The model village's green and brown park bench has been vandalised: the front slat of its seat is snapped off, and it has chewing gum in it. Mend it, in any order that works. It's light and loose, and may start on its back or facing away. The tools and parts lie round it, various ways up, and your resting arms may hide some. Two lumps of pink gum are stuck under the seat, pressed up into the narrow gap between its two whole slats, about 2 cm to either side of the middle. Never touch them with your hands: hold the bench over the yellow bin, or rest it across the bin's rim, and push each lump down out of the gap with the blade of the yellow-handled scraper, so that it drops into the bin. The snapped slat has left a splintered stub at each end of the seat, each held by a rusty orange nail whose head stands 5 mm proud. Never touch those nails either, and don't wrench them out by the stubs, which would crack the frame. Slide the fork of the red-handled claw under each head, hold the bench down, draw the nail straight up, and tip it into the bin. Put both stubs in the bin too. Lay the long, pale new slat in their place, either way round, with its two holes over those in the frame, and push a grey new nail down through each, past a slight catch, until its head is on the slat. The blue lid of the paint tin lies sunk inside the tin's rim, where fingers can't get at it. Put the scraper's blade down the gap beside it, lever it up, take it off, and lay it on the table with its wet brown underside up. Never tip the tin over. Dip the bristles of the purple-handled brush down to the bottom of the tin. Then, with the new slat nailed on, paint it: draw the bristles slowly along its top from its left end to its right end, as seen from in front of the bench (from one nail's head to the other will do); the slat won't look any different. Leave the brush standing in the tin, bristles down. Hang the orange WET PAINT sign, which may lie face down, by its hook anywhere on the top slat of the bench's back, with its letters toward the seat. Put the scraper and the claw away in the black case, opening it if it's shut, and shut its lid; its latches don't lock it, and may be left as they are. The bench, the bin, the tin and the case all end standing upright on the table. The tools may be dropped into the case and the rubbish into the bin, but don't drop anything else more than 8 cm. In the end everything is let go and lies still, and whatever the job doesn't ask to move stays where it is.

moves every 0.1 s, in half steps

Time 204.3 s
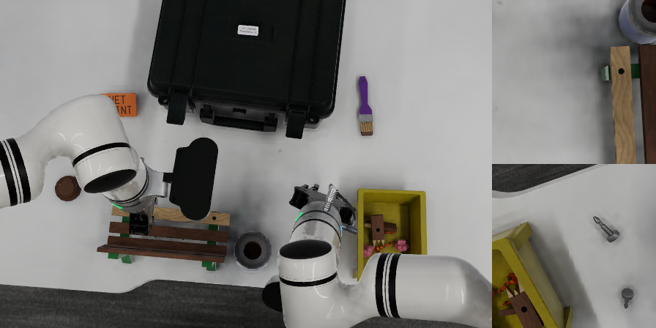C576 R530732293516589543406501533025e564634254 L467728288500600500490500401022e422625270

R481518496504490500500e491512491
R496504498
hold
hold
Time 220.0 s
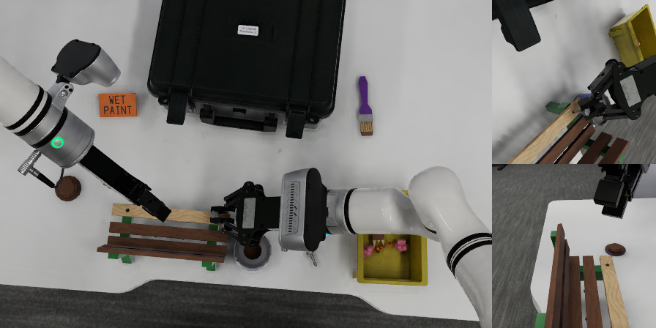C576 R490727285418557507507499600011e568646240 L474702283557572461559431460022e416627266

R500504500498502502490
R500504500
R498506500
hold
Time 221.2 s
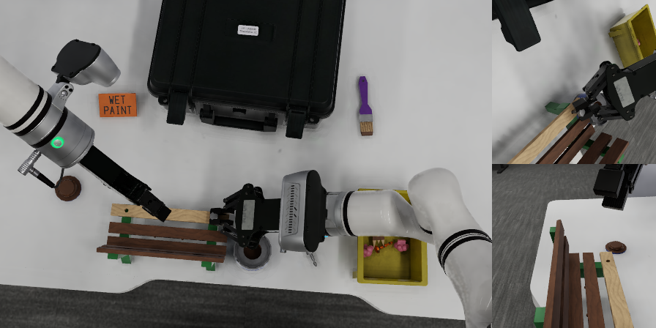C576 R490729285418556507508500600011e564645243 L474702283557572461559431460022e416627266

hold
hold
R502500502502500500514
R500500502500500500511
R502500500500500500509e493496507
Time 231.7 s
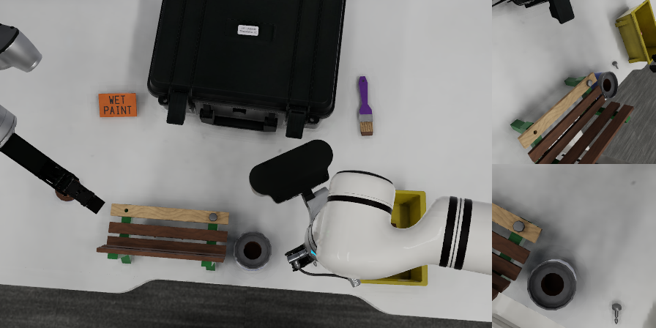C576 R526719270500600500590500543021e576622260 L454694284557572461559431460022e409621267

R514496496500506500500e513500494
R506498501
hold
hold
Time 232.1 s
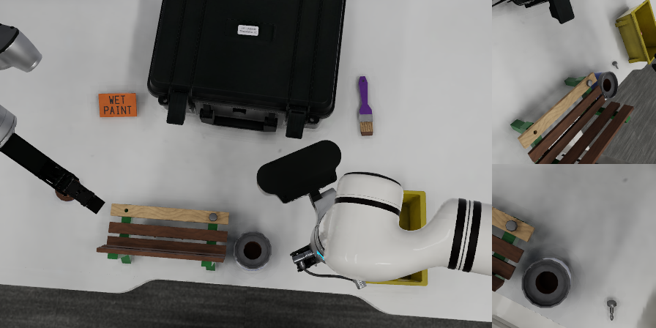C576 R527719270500600500591500541021e577622259 L454694284557572461559431460022e409621267

hold
R498512502e496506498
R491544505498502500500e485522494
R487580508498504502500e472542485
R489602505e465552478
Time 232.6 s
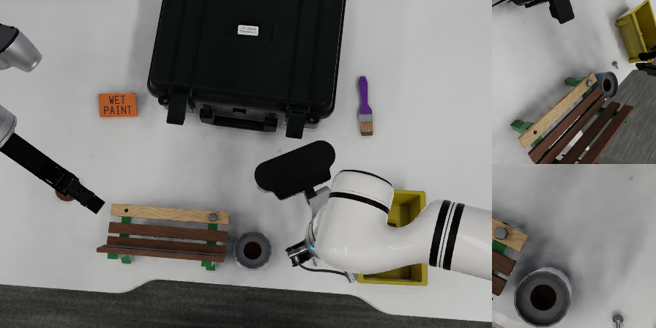C576 R526729273499600500592501540021e574627257 L454694284557572461559431460022e409621267

R496606502500500500500e461554474
R498590500502498498500e461546476
R498558496e472530483
R495526494e487514491
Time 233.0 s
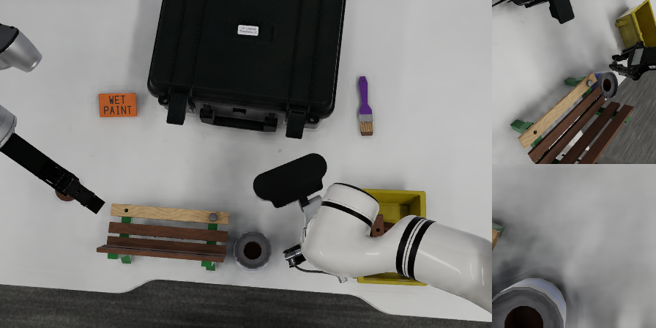C576 R526744273500600500591500540021e568634253 L454694284557572461559431460022e409621267

R498508498
hold
hold
hold
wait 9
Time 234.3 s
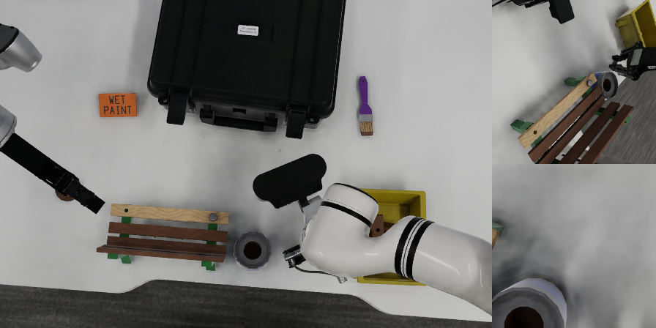C576 R526744273500600500591500540020e568635253 L454694284557572461559431460022e409621267

R500502498502500500480
R500502498502500500480
R500500498500500500490
R500500500500500500490
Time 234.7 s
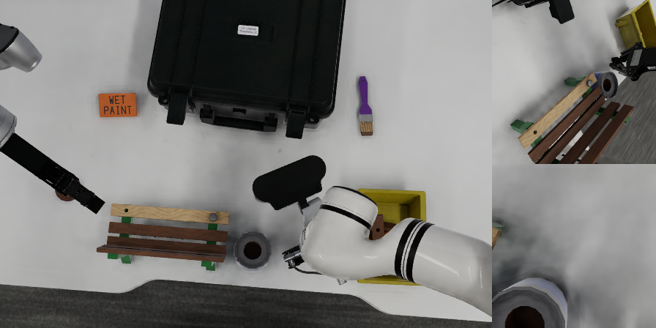C576 R526745273500600501591500540011e568635253 L454694284557572461559431460022e409621267

R500500500500500500490
hold
Re498500500
R500500500500492500490e496498502
R500500502498484498490e494496505
R500500504498478498490e493494507
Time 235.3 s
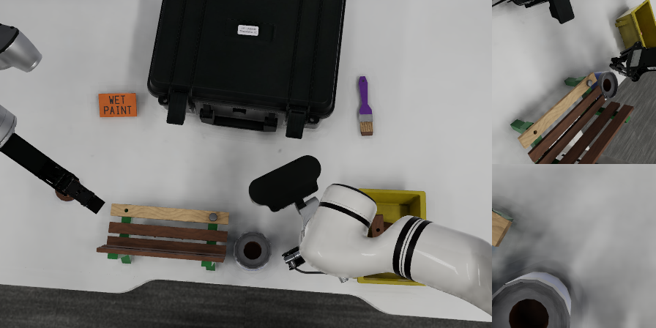C576 R526745273500600500588500548011e567634254 L454694284557572461559431460022e409621267

R501498506500474500490e495494507
R501498508500468500490e495492509
R501496510498464500490e493490511
R500494514498460500490e489488511
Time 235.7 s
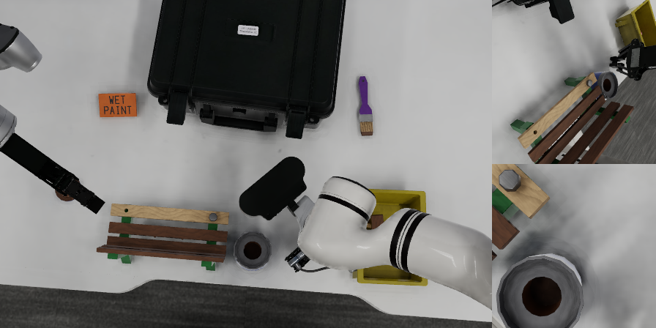C576 R526744274500600499573501569011e566633255 L454694284557572461559431460022e409621267

R500494516500458500490e489488511
R500494518500456500490e489486511
R500494518500454500490e487486511
R498492520500454500490e487486511
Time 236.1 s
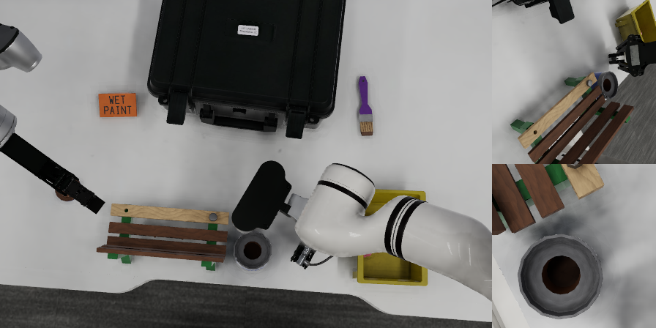C576 R526744276500600498549501587011e564631257 L454694284557572461559431460022e409621267

R496490521500456502490e489486511
R494490523500458502490e489484511
R496490523502458502490e489486511
R496490523502460502490e489486509
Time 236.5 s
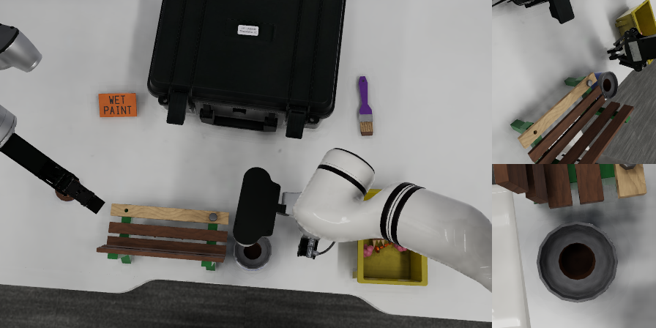C576 R525742280500600498513502599011e561628259 L454694284557572461559431460022e409621267

R496490521502464502490e489488509
R497490525502468500490e489488507
R496492521502472500490e489492505
R494492515502478502490e492492505
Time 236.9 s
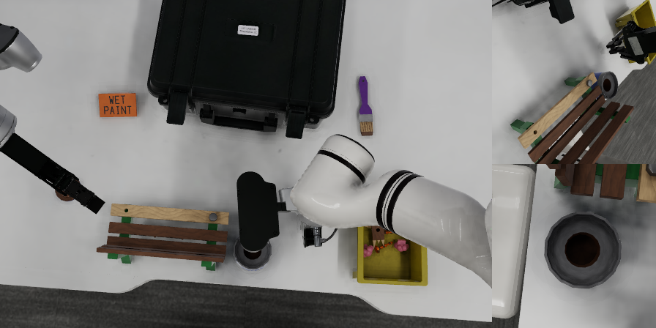C576 R524740284500600500490500600011e560626261 L454694284557572461559431460022e409621267

R493494509500484502490e496494504
R499496508500492500490e496496502
R498498504e498498500
R496500498
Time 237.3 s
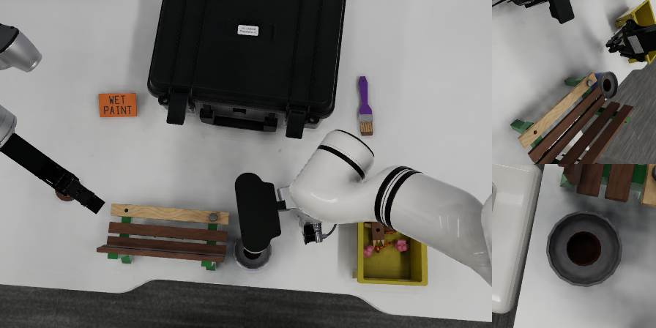C576 R524740285499600500485500599011e559625261 L454694284557572461559431460022e409621267

hold
hold
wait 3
R500508500e498506496
R500526500e487518489
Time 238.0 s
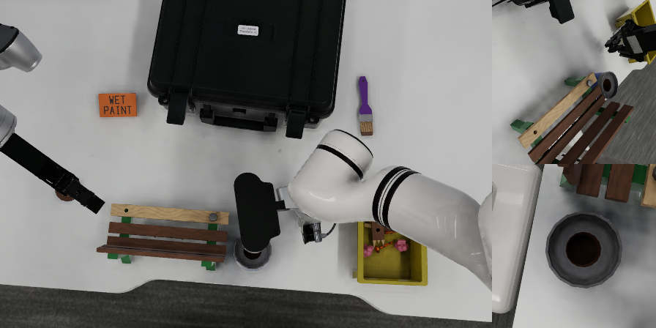C576 R524741286499600500485500599011e558626261 L454694284557572461559431460022e409621267

R500532498e485522488
R497518494e491512493
R498506496
hold
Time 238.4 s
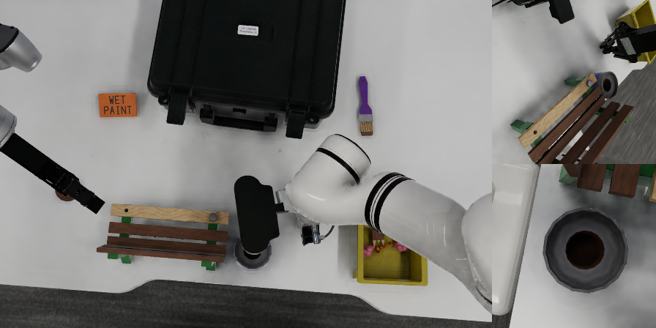C576 R524744285499600500485500599011e556628259 L454694284557572461559431460022e409621267

hold
hold
R500500500500500500518
R500500500500500500518
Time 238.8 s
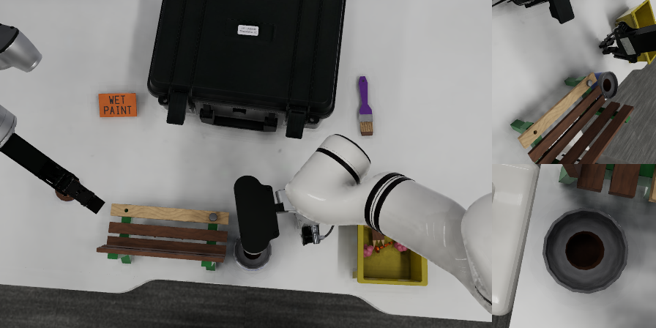C576 R524744285499600500485500599019e556628259 L454694284557572461559431460022e409621267

R500500500500500500515
hold
hold
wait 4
R500490500
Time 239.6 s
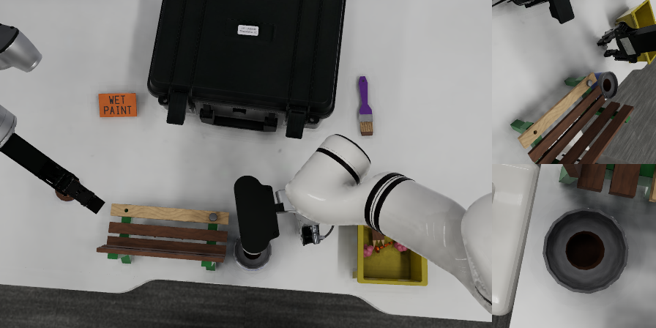C576 R523744285499600499485500599028e556628259 L454694284557572461559431460022e409621267

R500478500
R504472504
R507472505
R507482505e518500500
